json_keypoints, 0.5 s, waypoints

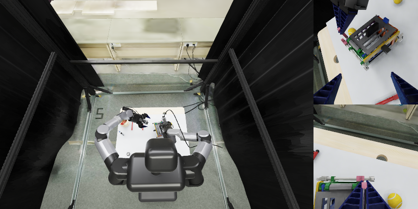R 434 -86 164, 74 21 -64, 30 -95 3, 8. L 406 68 208, -6 -70 -71, -87 39 -31, 85. Camera 40 -1 1440, 42 -1 -91, -2 -100 1
{"right": {"points": [345.4, -111.3, 241.2, 429.4, -72.6, 163.6, 437.8, -98.9, 164.4]}, "left": {"points": [414.1, 152.1, 293.5, 361.0, 88.4, 192.3, 451.6, 47.5, 224.4]}}

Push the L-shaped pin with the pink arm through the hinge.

{"right": {"points": [342.0, -131.7, 218.6, 435.7, -96.3, 151.7, 441.4, -115.5, 152.5]}, "left": {"points": [414.3, 152.0, 294.0, 361.3, 88.5, 192.6, 451.9, 47.5, 224.7]}}
